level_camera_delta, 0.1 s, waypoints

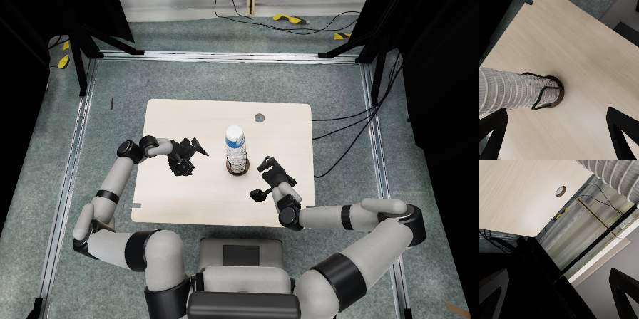R 126 1029 313, -3 67 74, -66 -57 49, 90. L -148 1045 330, 63 76 -18, -66 40 -64, 89. Camera 1340, 0 95 31, 100 0 0

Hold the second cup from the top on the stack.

R492503501504495499499 L503504504497496495500
